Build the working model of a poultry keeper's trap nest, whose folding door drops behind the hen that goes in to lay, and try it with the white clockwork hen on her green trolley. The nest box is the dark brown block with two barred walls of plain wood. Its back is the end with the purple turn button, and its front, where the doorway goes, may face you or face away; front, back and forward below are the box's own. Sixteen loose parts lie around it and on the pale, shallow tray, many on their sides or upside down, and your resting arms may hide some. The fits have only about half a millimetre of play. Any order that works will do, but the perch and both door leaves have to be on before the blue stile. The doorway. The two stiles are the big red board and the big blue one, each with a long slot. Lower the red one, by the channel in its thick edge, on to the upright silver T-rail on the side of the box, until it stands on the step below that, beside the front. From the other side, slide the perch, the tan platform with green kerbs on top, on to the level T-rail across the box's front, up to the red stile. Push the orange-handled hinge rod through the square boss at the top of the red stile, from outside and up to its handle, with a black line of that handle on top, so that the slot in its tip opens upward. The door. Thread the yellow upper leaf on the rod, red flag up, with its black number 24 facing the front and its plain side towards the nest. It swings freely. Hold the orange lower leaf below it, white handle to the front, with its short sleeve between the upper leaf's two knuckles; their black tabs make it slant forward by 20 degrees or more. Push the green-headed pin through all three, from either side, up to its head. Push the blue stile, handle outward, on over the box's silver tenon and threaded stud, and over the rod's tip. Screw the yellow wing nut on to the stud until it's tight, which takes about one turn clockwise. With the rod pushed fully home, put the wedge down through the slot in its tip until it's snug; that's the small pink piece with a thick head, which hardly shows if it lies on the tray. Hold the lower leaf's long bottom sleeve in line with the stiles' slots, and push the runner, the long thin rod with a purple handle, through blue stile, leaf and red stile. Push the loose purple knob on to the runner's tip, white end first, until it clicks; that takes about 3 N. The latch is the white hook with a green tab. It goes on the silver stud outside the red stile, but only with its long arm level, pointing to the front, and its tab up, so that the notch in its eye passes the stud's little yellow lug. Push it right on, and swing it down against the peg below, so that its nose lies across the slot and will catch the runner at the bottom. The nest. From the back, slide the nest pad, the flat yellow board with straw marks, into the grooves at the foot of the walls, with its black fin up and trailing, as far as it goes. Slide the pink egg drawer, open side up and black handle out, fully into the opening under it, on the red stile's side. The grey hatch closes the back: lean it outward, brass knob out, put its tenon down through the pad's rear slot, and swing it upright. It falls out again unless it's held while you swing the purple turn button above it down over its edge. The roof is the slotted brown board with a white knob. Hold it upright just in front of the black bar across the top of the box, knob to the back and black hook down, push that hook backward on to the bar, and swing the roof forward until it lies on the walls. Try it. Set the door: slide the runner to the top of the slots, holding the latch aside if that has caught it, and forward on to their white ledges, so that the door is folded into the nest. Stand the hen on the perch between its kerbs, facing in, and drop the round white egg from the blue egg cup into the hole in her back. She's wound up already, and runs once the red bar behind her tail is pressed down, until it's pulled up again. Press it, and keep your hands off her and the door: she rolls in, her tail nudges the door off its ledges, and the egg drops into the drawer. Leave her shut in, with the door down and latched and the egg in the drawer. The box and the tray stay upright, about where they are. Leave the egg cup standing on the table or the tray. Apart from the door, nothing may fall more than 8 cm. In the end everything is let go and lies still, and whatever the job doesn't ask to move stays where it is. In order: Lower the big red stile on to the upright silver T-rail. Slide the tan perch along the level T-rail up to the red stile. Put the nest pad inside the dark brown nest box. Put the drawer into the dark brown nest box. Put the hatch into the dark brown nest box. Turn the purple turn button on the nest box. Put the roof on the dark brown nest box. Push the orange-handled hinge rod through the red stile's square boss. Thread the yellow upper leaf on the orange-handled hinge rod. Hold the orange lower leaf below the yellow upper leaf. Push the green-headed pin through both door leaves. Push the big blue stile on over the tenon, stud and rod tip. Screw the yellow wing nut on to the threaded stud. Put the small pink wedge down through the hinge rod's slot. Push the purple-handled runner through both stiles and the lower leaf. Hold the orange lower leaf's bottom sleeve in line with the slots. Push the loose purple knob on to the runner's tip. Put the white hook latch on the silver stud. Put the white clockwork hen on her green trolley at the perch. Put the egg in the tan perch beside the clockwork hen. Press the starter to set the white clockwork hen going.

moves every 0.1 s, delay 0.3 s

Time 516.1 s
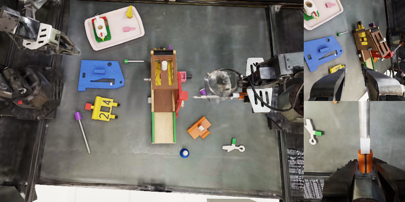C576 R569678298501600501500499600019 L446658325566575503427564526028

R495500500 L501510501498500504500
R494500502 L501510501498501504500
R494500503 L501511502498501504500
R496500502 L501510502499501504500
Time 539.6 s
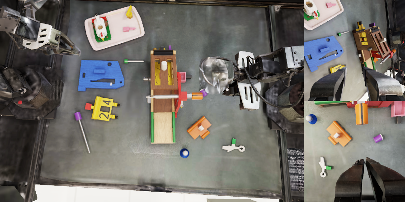C576 R550671298464593500502501600000 L446658325566575503427563526028

R491516500500499506500 L502509502498501503500
R494513499500499504500 L502509501498501503500
R494510500 L501510502498500504500
R493508500 L501510502499500504500
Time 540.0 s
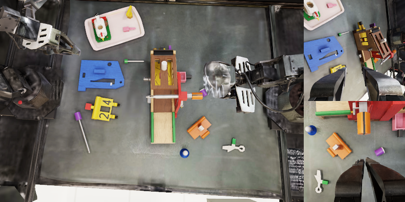C576 R546675298453588500500500600000 L446658325566575503427563526028

R492508500 L501511502499500504500
R491507500500500499500 L502510502499501504500
R489504501 L501510502498501504500
R490502500 L501510501498501504500
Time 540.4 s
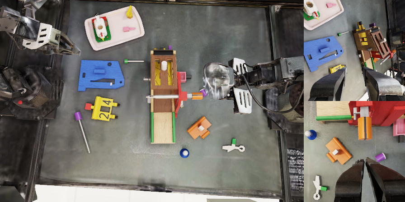C576 R544677298451587500499500600000 L446658326566575503427563526028

R493501500 L501509502498500504500
R495501500 L501509502499500504500
R496502500 L502509503499500503500
R496502500 L502509502499500503500
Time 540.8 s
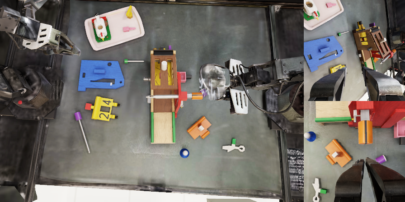C576 R543678298451587500499500600000 L446658325566575503427563526028

R496502500 L502509502499501504500
R496502500 L501509501498501504500
R496502500 L501510501498501504500
R497501500 L501510502499501504500
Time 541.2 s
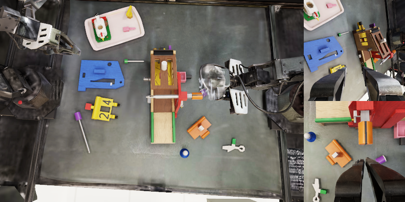C576 R543678298451587500499500600000 L446658326566575504427563525028

R497500500 L502509502499501503500
R497500500 L502509502499501503500
R497500500 L502510502499500504500
R497500500 L501510502499500504500
R498501500 L502509502499501503500
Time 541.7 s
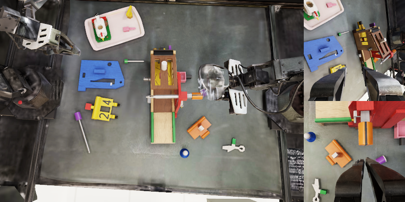C576 R542678298451587500499500600000 L446658325566575503427563526028

R498501500 L501509502499501503500
R498501500 L501510502498501504500
R498501500 L501510502498500504500
R498501500 L501509503499500504500
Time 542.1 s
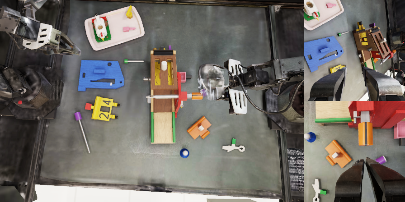C576 R542678298451587500499500600000 L446658325566575503427563526028

R498501500 L501510502499500504500
R498501500 L502509503499500503500
R498500500 L502509501498501503500
R498499500 L502509501498501503500
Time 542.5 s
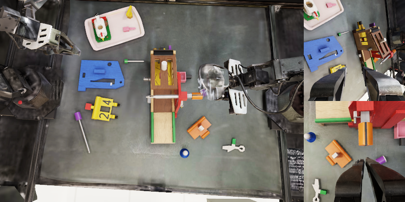C576 R542678298451587500499500600000 L446658326566575503427563526028

L501510502499500504500
L501510503499500504500
L501511502499500504500
L501509502499501504500
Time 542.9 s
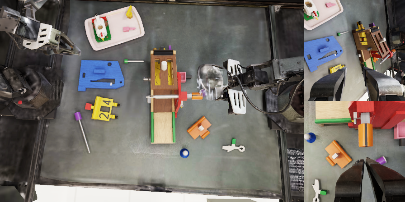C576 R542678298451587500499500600000 L446658325566575503427564526028

L501510502498501504500
L501509501498501503500
L502509502499500504500
L502510502499500504500
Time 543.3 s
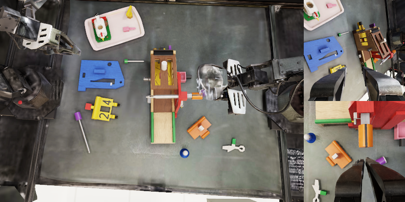C576 R542678298451587500499500600000 L446658325566575503427563526028

L501510502499501504500
L502509502499501503500
L501509502498501503500
L501509503498500503500
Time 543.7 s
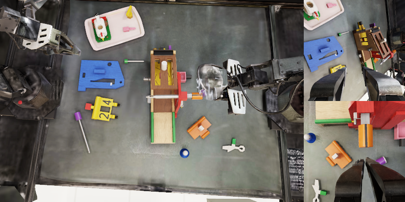C576 R542678298451587500499500600000 L446658325566575503427563526028

L501510503499500504500
L501510502499500504500
L502510502498500504500
L501510501498501504500
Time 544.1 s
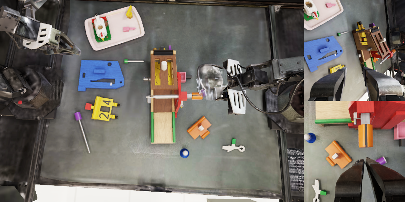C576 R542678298451587500499500600000 L446658326566575503427564526028

L501509501498501504500
R498500501 L501510502499501504500
R497499500 L501510503499500504500
R496498500 L502509502499500503500
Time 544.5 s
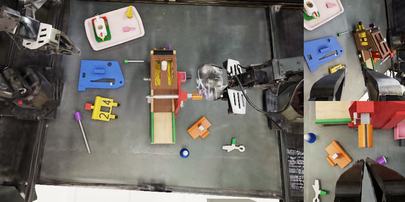C576 R542678298451587500499500600000 L446658325566575503427563526028

R496499500 L502510502499500503500
R495498501500500501500 L502510502499501503500
R495498501 L501510501498501504500
R495498501 L501510501498501504500
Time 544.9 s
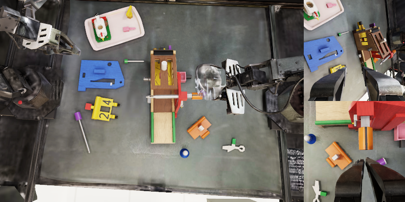C576 R540678298451587500499500600000 L446658326566575504427564525028

R495498501 L501510502499500504500
R495499501 L501510502499501504500
R494499501 L501510502499500504500
R494499501 L501510501498501504500
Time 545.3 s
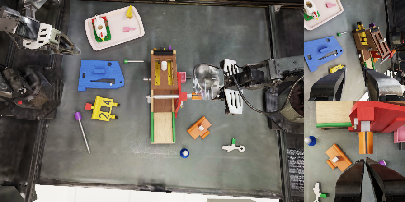C576 R539677298451587500499500600000 L446658326566575503427564526028

R494499501 L501509501498501503500
R495499501 L501510502498501504500
R495500501 L501510502499500504500
R494499501 L501510502499500504500
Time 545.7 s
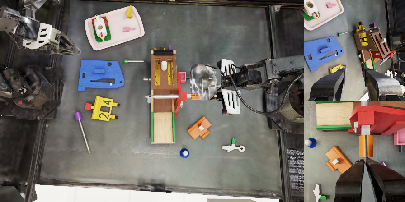C576 R537677298451587500499500600000 L446658325566575503427564526028

R494499501 L502510502499500504500
R496498501 L502510502498501504500
R498499501 L502509502499501503500
L501510502499501504500
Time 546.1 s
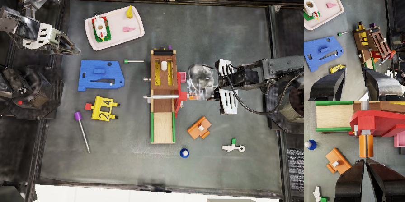C576 R535677298451587500499500600000 L446658326566575503427563525028

R499499501 L501510502498500504500
R499499501 L501509502498500504500
L501509502498500504500
L501510502499500504500
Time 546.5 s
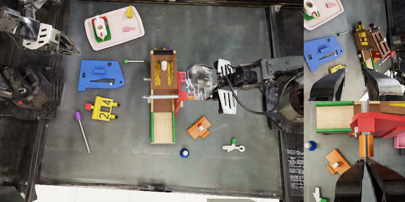C576 R535677298451587499499500600000 L446658325566575503427563526028

L502509503499500503500
L502509502499501503500
L501509502499501503500
L501509502499501504500
L501510502498500504500
L501510502498500504500
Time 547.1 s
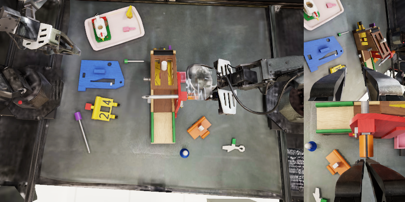C576 R535677298450587499499500600000 L446658325566575503427563526028

L502509502498500503500
L501509502499500503500
L501510503499500504500
L501510503499500504500
L501510503498500504500
L501510503498500504500
L501510502498500504500
L502510502499500504500
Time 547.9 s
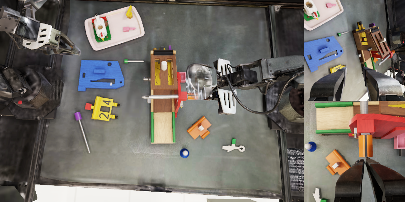C576 R535677298450587500499500600000 L446658325566575503427563526028

L502510502499500504500
L501510502498501504500
L501509502498501503500
L501510502499500504500
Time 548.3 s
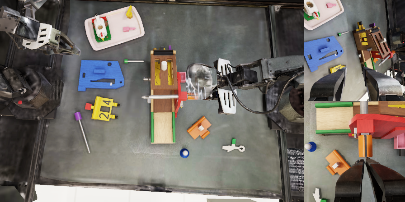C576 R535677298450587500499500600000 L446658326566575504427563526028

L502510503499500504500
L502510501498501504500
L502509502498501503500
L501510502499501504500
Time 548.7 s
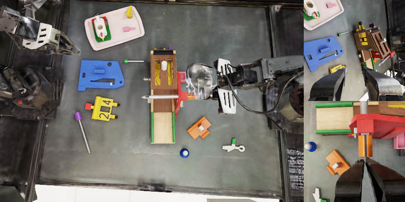C576 R535677298450587500499500600000 L446658326566575503427563526028

L501510503499500504500
L501511502498500504500
L501510502498500504500
L501510502498500504500
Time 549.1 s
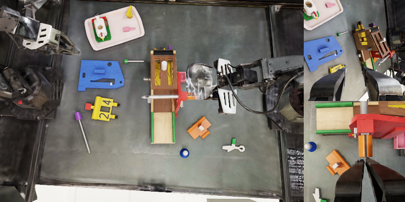C576 R535677298450587500499500600000 L446658326566575503427563526028

R499501500 L501510502498500504500
R498500500 L502510502498500504500
R497500500 L501510502498500504500
R495500500 L501510502499500504500
R496500500 L502510502499500504500
R496500500 L502510502498500504500
R496499500 L502509501498501503500
R496499500 L501510502498501504500
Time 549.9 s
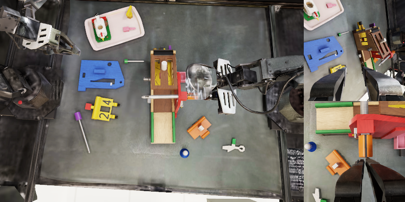C576 R535677298450587500499500600000 L446658326566575504427563526028

R497499500 L501510502499500504500
R497499500 L501511503499500504500
R497499500 L502510503499500504500
R497499500 L501509502498501504500
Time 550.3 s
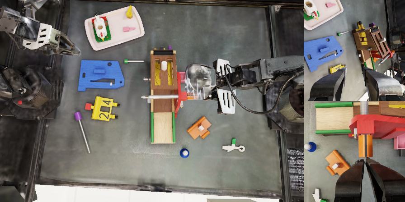C576 R534677298451587500499500600000 L446658325566575503427563526028

R497498500 L502509501498501503500
R497499500 L502510501498501504500
R497498500 L501510503499500504500
R497499500 L501510503499500504500
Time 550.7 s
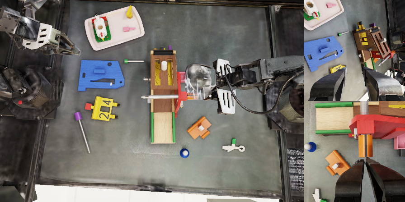C576 R534677298451587500499500600000 L446658325566575503427563526028

R497499500 L502509503499500503500
R497498500 L502510502498500503500
R497499500 L501510502498500504500
R497499500 L501510502499500504500
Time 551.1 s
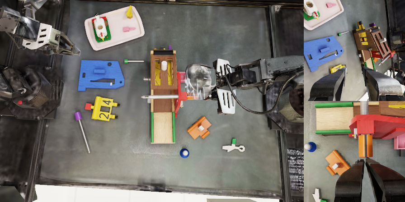C576 R534677298451587500499500600000 L446658325566575503427563526028

R497499500 L501511502499500504500
R497499500 L501510502498500504500
R497498500 L501511501498501504500
R497498500 L501510502498501504500
